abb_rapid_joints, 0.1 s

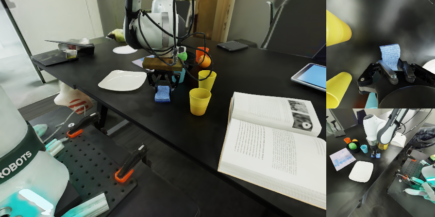R joints -28 44 35 -122 -51 148 15, 529 113 15, 0 1 -100, -53 85 1, 57. Camera 53 -309 395, 60 54 -59, 66 -75 0
MoveAbsJ [-27.5,43.7,35.3,-121.7,-51.0,148.4,14.6], vmax, fine, tool0;
g_MoveTo 57.1;

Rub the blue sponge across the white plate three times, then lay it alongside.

MoveAbsJ [-27.3,43.2,35.0,-122.1,-51.2,148.6,15.0], vmax, fine, tool0;
g_MoveTo 16.0;
